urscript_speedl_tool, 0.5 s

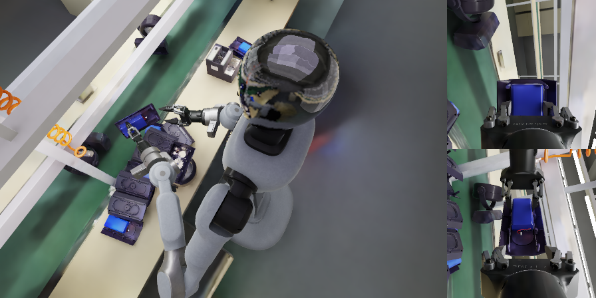R -253 864 480, -98 15 12, -12 -97 22, 70. L -392 876 430, -61 24 75, -12 -97 21, 54. Camera 1911, 0 93 35, 100 0 0

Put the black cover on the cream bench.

speedl(in_tool([0.004, 0.001, 0.000, 0.00, -0.01, -0.02]), a=5) # right
rq_move(77) # right
speedl(in_tool([-0.002, 0.000, 0.005, 0.00, 0.00, 0.00]), a=5) # left
rq_move(156) # left
